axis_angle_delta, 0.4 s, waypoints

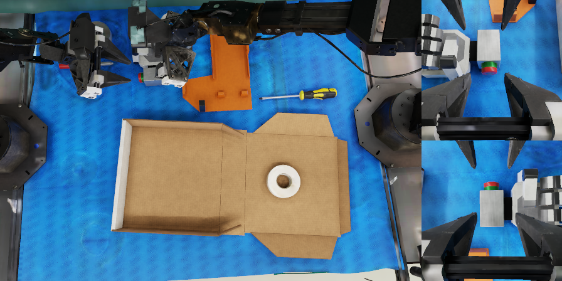R 160 91 71, 1 54 -84, 100 -1 0, 45. L 156 174 60, -1 -77 -64, -100 2 0, 36. Camera -170 -7 771, 20 -1 -98, -6 -100 0

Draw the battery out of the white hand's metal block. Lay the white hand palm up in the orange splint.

right position: -0.4 0.4 -3.9; rotation: 0.53 0.46 0.71 1.0; gripper: 4.6
left position: 0.0 -2.4 -3.8; rotation: 0.80 0.48 0.36 0.7; gripper: 3.6
